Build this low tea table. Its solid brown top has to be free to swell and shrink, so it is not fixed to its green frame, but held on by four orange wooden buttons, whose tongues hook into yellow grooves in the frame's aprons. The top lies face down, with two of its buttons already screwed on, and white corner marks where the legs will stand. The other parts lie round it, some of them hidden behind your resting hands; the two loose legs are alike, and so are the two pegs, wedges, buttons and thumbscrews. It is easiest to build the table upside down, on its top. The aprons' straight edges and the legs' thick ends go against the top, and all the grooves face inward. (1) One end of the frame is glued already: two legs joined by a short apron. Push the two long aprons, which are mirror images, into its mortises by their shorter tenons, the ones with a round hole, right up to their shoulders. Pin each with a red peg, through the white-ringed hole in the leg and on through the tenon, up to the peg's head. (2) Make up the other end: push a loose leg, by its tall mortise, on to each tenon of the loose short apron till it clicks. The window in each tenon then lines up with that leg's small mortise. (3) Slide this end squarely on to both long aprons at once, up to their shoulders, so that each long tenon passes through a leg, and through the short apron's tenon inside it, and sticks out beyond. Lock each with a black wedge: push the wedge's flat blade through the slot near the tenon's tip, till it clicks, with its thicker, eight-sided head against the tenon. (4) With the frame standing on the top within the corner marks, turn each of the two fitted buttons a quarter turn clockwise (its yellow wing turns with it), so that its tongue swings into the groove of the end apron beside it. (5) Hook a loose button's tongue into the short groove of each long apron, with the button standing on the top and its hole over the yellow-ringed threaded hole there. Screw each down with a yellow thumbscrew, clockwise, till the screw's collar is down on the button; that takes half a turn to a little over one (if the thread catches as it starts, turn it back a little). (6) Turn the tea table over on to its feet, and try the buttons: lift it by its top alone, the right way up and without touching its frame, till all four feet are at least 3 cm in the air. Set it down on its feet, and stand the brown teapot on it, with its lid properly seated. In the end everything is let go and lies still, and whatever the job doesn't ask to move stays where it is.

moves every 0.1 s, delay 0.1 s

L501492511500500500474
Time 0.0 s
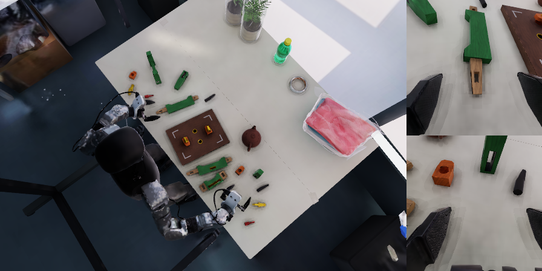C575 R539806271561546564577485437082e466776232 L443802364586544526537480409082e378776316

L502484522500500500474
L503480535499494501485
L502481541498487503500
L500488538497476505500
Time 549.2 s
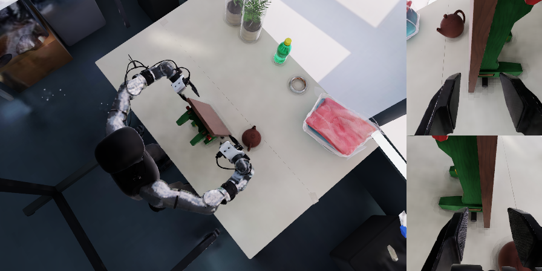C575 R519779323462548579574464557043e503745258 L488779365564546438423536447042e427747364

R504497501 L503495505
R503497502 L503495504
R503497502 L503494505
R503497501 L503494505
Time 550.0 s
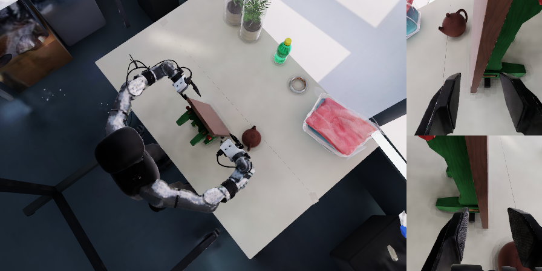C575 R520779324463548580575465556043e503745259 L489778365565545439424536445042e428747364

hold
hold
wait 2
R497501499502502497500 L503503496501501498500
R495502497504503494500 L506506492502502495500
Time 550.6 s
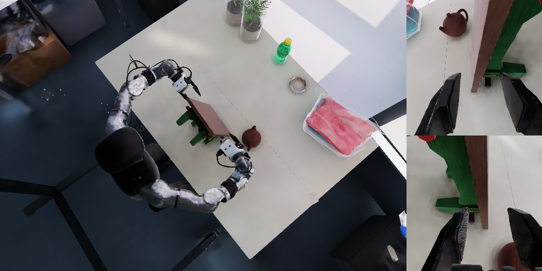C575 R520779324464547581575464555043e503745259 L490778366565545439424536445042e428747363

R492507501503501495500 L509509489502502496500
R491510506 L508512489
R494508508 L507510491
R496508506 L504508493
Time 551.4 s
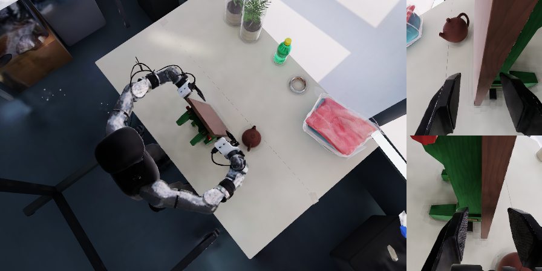C575 R516781328466545583574458552043e503746258 L495781361567543439425540447042e431749362

R500505503 L499504498
R500505504 L499503498
R500505503 L499503500
R501503501 L499502500
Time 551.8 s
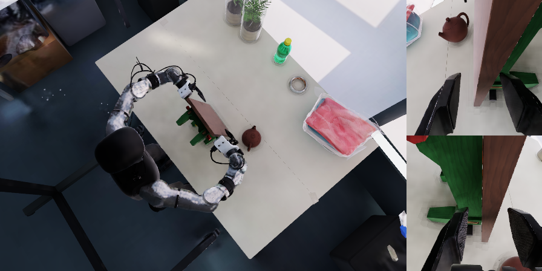C575 R515782330466545583574459552043e503746259 L495781360567543439425540447042e431749362

R502503499 L499502500
R501502499 L499502500
R501502499
R501502499
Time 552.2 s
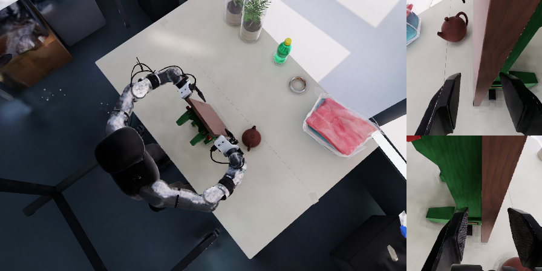C575 R515783330467545583574459552043e503747260 L495782360566544439425540447042e431749362

hold
R501501499499501500460 L500500500500500500460
R501501499499501500460 L500500500500500500460
R500500500500500500472 L500500500500500500472
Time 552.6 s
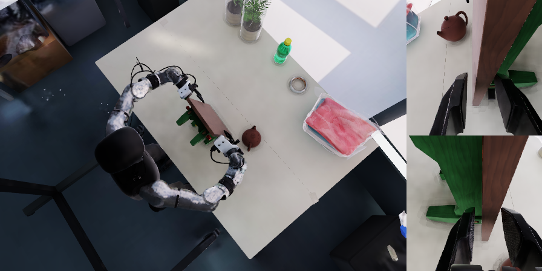C575 R516783330468546583575459552021e503747260 L495782360566544439425540447021e431749362

R499500500500500500488 L499500499499500500487
R499500500500500500488 L499500499499500500487
R499500500500499500488 L499500499499500500488
hold
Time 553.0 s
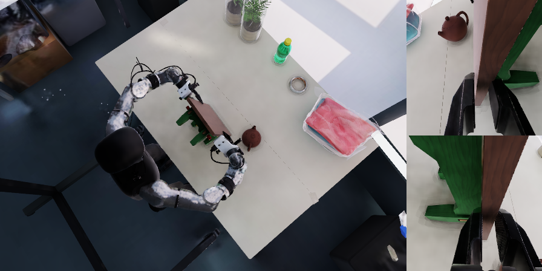C575 R516783330468546583575459552013e503746260 L495782361567544439425540447013e431749362

hold
hold
hold
R499496500 L500496500
R499493500 L500493500
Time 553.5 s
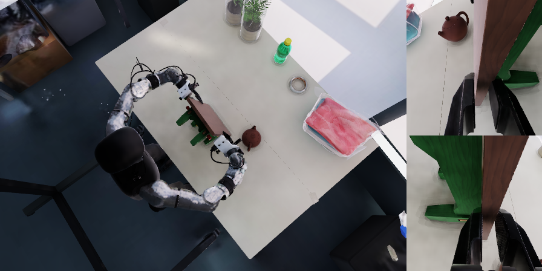C575 R516783330468546583575459552013e503746260 L495782361567543439426540447013e431749362

R501489502498499503490 L500490501498499503490
R504487505496498506490 L501487502497498505490
R502484504502498499490 L500484501501497498490
R499483501509499490490 L498484499507498489490
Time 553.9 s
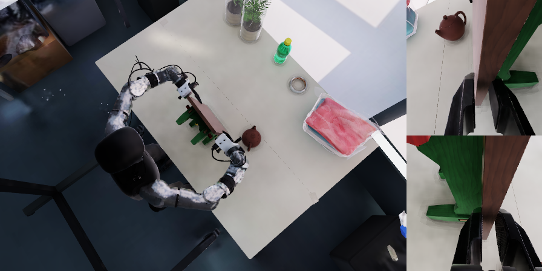C575 R515782331463548580575465556013e504745260 L493780361565545439424534445013e429747363

R495483498513500484490 L496485496511500483490
R493485498514500483490 L495487495512500482490
R491487497514499483490 L492489495512500482490
R490488497514499483490 L491489495513500482490
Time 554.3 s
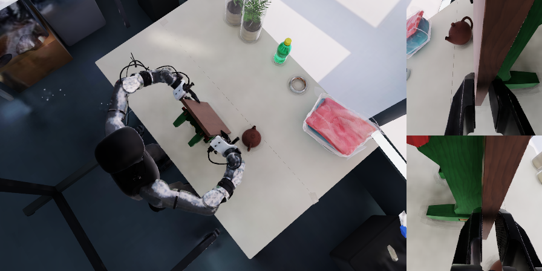C575 R513778330470544584568448552013e503743256 L491777359572541444431551448013e422743365

R489489496514499483490 L490491494513500482490
R487490495514499483490 L489492494513500482490
R486493495514499483490 L488495493512500482490
R486494494514500482490 L487496494512500482490
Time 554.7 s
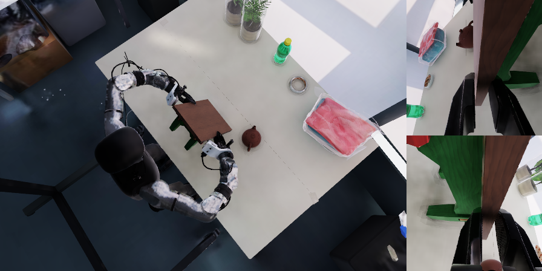C575 R510777328477537590555429543013e502742251 L487776358580534450444571457013e416740366

R486495494514499482490 L487497494512500482490
R487494495514499482490 L487496494512500482490
R487496495514499482490 L488498494512500482490
R487497494515500482490e494507487 L488499494513500481490
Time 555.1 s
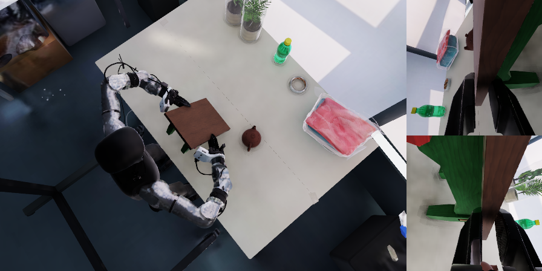C575 R504778326482527594540414532013e500742246 L481777355585525454458585468013e410740365

R488499494515500482490e494509489 L489500494513500481490
R488499495515499481490 L489500495513500481490
R494496498511499486490 L494497498509499486490
R495497499510500487490 L495498498508500488490
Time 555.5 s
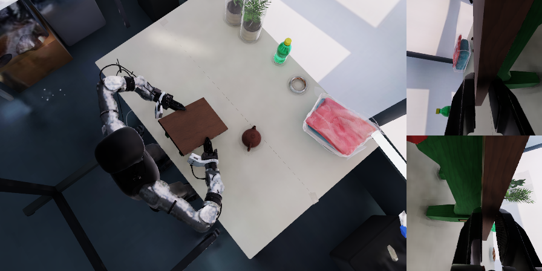C575 R500780323486517598524405520013e498745243 L477779353589515457475595480013e406742365

R495498499509500489490 L495499499507500488490
R493501498509500489490 L494502499507499488490
R496498498507500491490 L497499499505499491490
R497498498507500492490 L498498499505500491490
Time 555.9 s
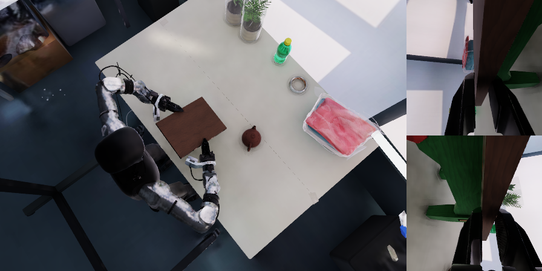C575 R498781323487511599513402512013e498747242 L474781352590508458485598488013e404744364

R497499498508500491490 L498499499505500491490
R495501498508499491490 L496502499506500490490e496510498
R495501497509499490490 L496502498506500490490e495510498
R497498498507500493490 L499498499504500492490
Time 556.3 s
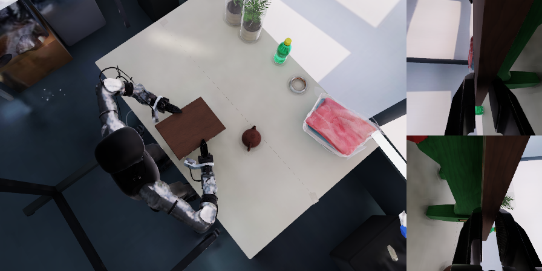C575 R496783322487506599505400507013e497749242 L473783351591503459493600494013e404746364

R499495499505500495490 L501495500503500495490
R499495499504500497490 L501495500501500497490
R499495499503500498490 L500496500
R499495500503500499490 L500496501
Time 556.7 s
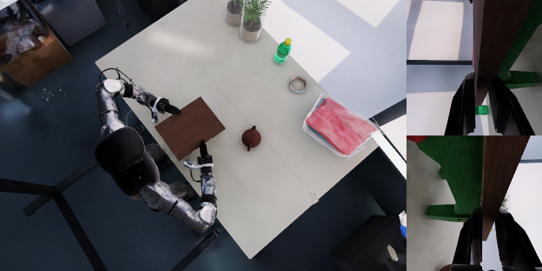C575 R496783322487503599501400503013e497750242 L473783351591501459497600497013e403747364

R499496500 L500496501
R499496500 L500497501
R499496500 L500497501
R499497500 L500498501
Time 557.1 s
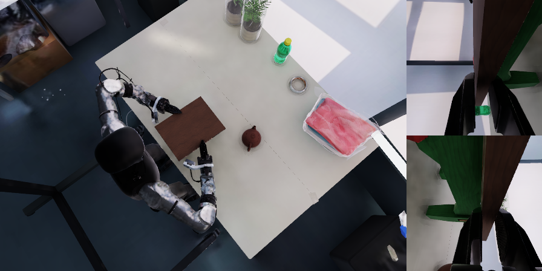C575 R496783322488502599500400502013e497750242 L473783351591501458498600498013e403747364

R499498500 L500498501
R500498500
hold
hold
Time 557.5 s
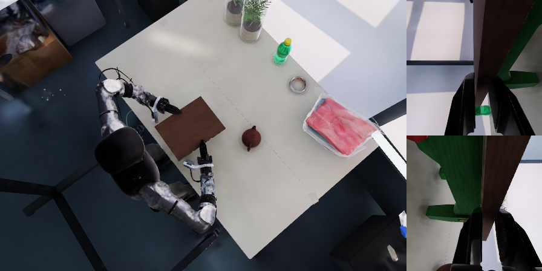C575 R496782322488502599500400502013e497750242 L473782351591500458498600498013e403747364

hold
hold
R500502500500499499490 L500502501500499498490
R499505500501500497490 L500506500501500497490
R500506500501500496490 L500506499501500497490
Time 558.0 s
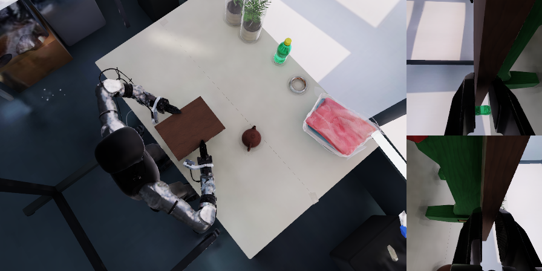C575 R496782322487501599500400501014e497750242 L473783351591499459499600497013e403747364

R500507500 L500507499
R500509500 L500508499
R500508499 L500507499
R500505499 L500504498
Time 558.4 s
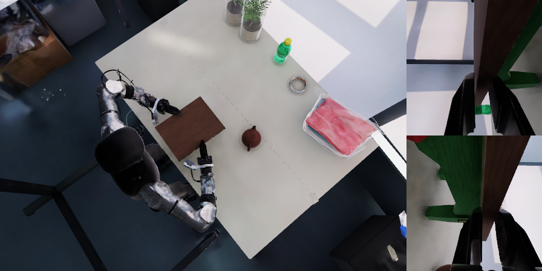C575 R496784322487500599497400499014e497751243 L473784351591497459502600497013e404749364

R499504499 L500503498
R499504499 L500503498
R499504499 L500503498
R499504499 L500503498
R499504499 L500503498
R499504499 L499503498
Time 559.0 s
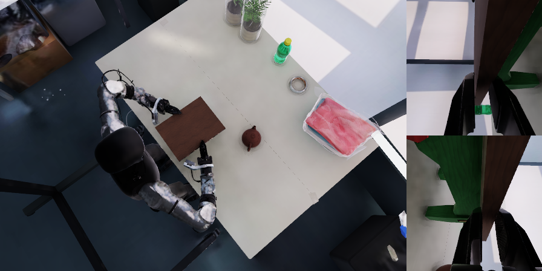C575 R496784322487499599497400499014e497752243 L473784351591497459503600497013e404750364

R499504499 L499503498
R499503500 L499503498
R499503500 L500503499
R499503500 L500503499
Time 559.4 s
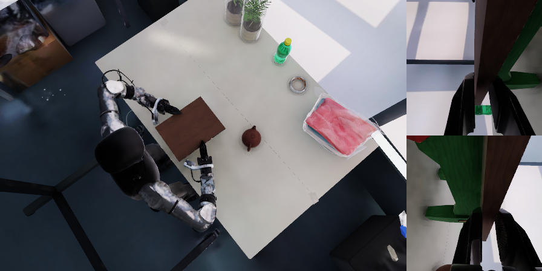C575 R496784322487499599497400499014e497752243 L473784351591496459503600497014e404750364

R499503500 L500503499
R499503500 L499502499
R499502500 L499502499
R499498500 L499498499
R499494500 L499494499
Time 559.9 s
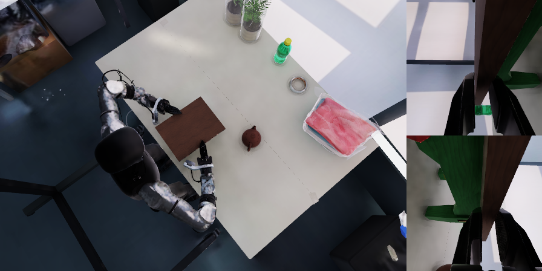C575 R496784322487499599497400499014e497752242 L473784351591496459503600497014e404749364

R499485500 L499486499
R500476501 L500477500
R503467502 L502468501
R504464503503501500490 L503465501
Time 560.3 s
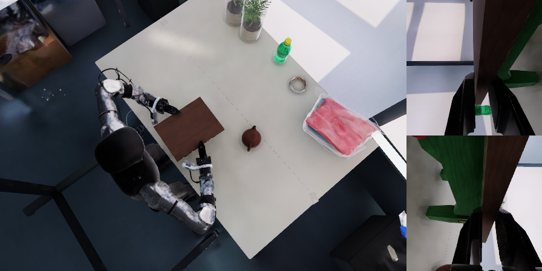C575 R494782321486503599497400503014e497749241 L472782351591500458499600499013e402746363

R503473502503501500490 L502474501
R503483502503501500490 L502484500
R504489502503501500490 L502490501
R504489503503501500490 L502491501500500497490
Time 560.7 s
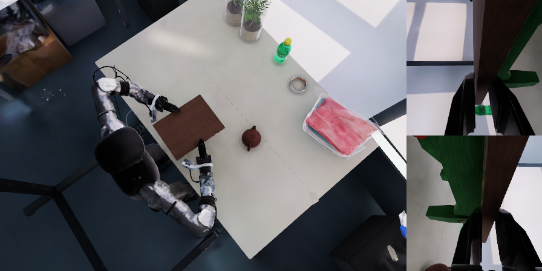C575 R494776321486503599497400503014e497745240 L472776351591500458499600498013e400743363

R504489503503501500490 L502491501500500497490
R505490503504501499490 L502491501500500497490
R504491502503501500490 L502492501
R503494501 L501495501
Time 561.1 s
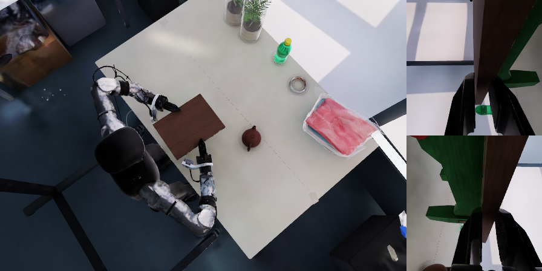C575 R495775321486502599497400502014e497745240 L472775351591499459500600499013e400743363

R502496501 L501497500
R501498500
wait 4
R500509500 L500509500
R500517500 L500516501
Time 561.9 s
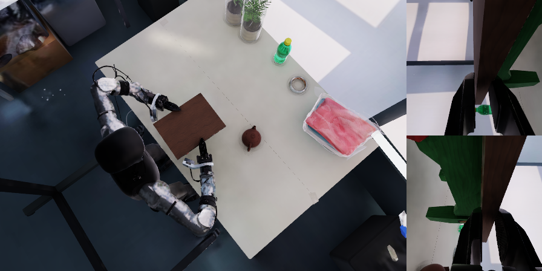C575 R495774322487500599498400500013e497745240 L473774351591498459502600499013e400743363

R500522500 L499521501
R499517499 L498516500
R499514499 L499513499
R499513498 L499513499
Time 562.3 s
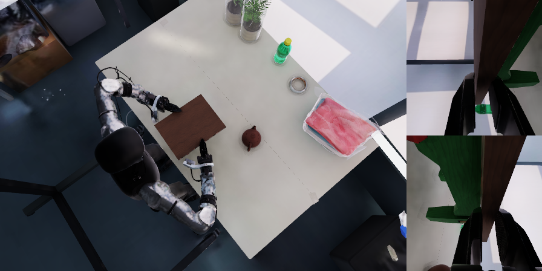C575 R496779322487500599498400499013e497748241 L473779352591497459502600499013e402746364

R498514498 L498514498
R498513498 L498512499
R498512499 L498511499
R498512499 L498511499
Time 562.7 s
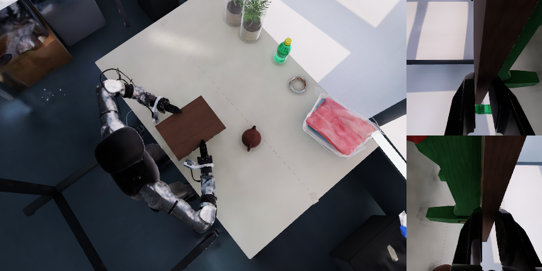C575 R496782322487500599498400499013e497750242 L473782352591497459503600499013e403748364

R498511499 L498510499
R498510498 L498509499
R498507498 L498507499
R498506498 L498505498
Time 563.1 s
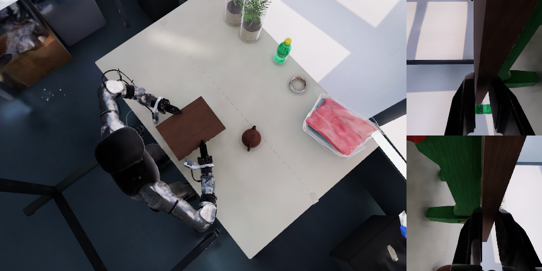C575 R496784322487500599497400499013e497752243 L473784352591497459503600499013e404749364

R498505498 L497504497
R498505498 L497504498
R497505498 L497505499
R498505498 L497505499
R498505499 L498504497
R498505499 L498504498
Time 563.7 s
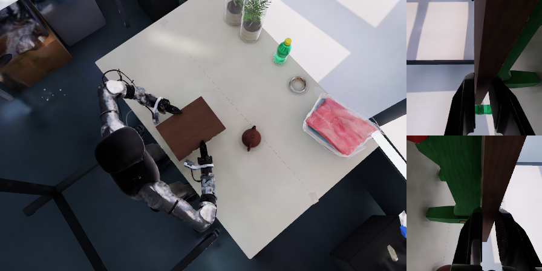C575 R496784322487499599497400499013e497752243 L473784352591496459503600499013e404750364

R498505499 L498504498
R498504499 L498504498
R498504499 L499504498
R498504500 L499504499
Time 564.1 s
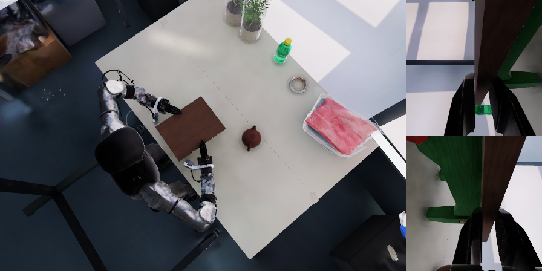C575 R496784322487499599497400498013e497752243 L473784351591496459504600499013e404750364

R499504500 L498504499
R499503500499500500520 L499504499500500502520
R499503500499500500520 L499504498500500502520
R499501500500500501515 L500503499500500501515
hold
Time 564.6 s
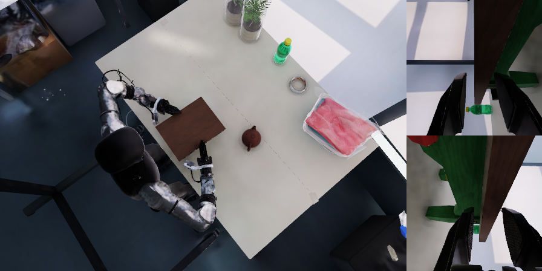C575 R496785322487500599497400499031e497752243 L472785351591497459502600498031e404750364

hold
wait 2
R503500487 L487500506
R504501473 L474500512
R510501468502504507500 L470500514492498507500
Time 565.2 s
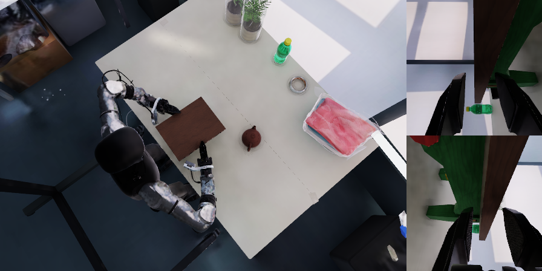C575 R496785319487499599498400499032e497752242 L471785352591497459503600498032e403749363

R513501470504508515500 L475500512483495514500
R523500482507513524500 L487496509474492520500
R532500490509517528500 L497494508471490522500
R537502498510519531500 L504491506469489523500
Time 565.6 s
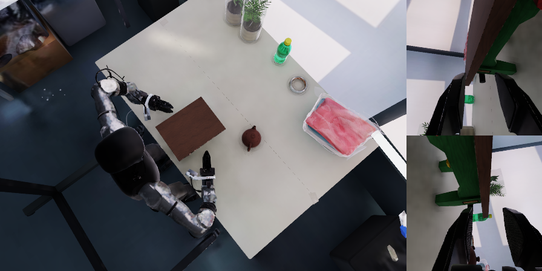C575 R501785311498492600516402492032e495751239 L463785357593506465486597480032e399745363

R538505499510519531500 L506491504467489523500
R538506500510519531500 L507489504467489523500
R538507499510519531500 L508490504467489522500
R536509498510519531500 L508490504467488522500
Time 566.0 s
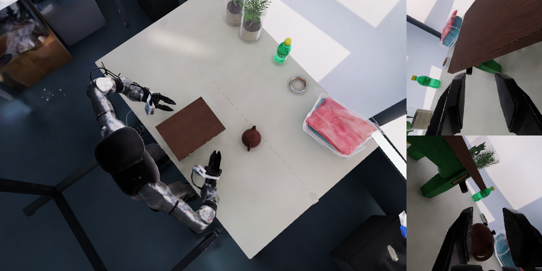C575 R513787311524484596547416474032e495757242 L466782359593523471464576446032e397740362

R535510497511519531500 L508492504466488523500
R533511496511519531500 L506492504468488523500
R532511495511519530500 L506494504469489523500
R529513494511519530500e493512500 L504496502472490520500
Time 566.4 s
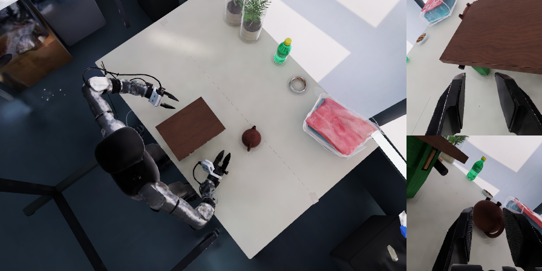C575 R524792311550488586567442453032e494763244 L468779360588538471456540420032e395735360

R527515493511519530500e493512500 L504496502475492518500
R526515493511519530500 L502497501480493514500
R524514495511518529500 L502497502484494512500
R521515497510516528500 L501497500490496507500
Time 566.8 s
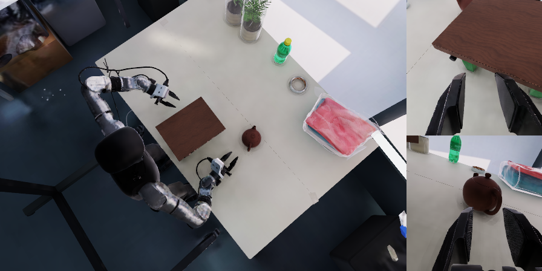C575 R532797309570500571569475432032e492766245 L469778361582548468460508409032e395733360

R520515499509515526500 L502497500495498503500
R522511506506511519500 L501498500
R524507513505507512500 L502497500
R518503509502503505500 L502496500
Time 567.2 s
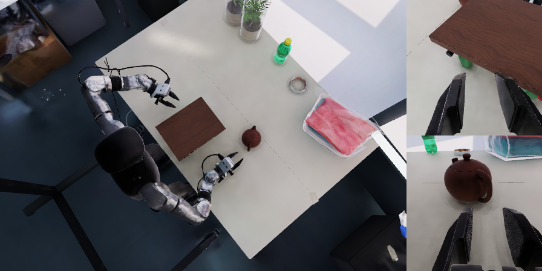C575 R539802310579516560560501420032e492768248 L469779361580551467462500408032e395732360

R511501502 L502496500
R505498500 L502497500
R504496500 L501498500
R502496501
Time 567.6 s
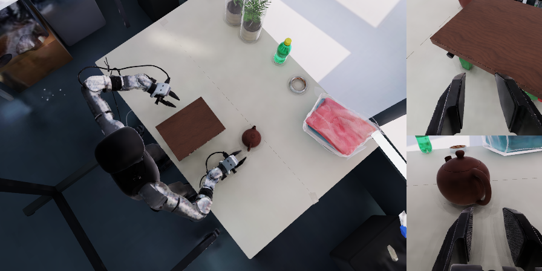C575 R542804312579518558558503419032e492769251 L469778361580550467462500408032e395732360

R502496501
R502497501
R501498501
hold
